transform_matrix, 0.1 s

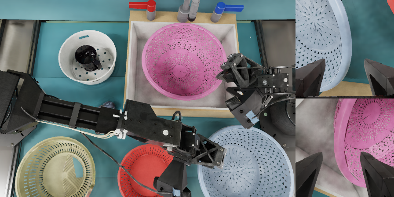R 72 -217 143, 29 36 -89, 57 68 46, 45. L -124 -140 113, -17 -46 -87, 29 82 -49, 47. Camera -129 3 677, 28 0 -96, 0 -100 0
right matrix: -0.763 0.575 0.295 0.072 0.646 0.675 0.356 -0.217 0.006 0.462 -0.887 0.143; gripper: 0.045
left matrix: -0.940 0.295 -0.170 -0.124 0.340 0.820 -0.461 -0.140 0.004 -0.491 -0.871 0.113; gripper: 0.047

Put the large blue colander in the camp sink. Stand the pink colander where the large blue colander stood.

right matrix: -0.760 0.578 0.296 0.081 0.650 0.671 0.357 -0.208 0.008 0.464 -0.886 0.119; gripper: 0.046
left matrix: -0.941 0.292 -0.169 -0.128 0.338 0.823 -0.457 -0.152 0.006 -0.487 -0.873 0.086; gripper: 0.046
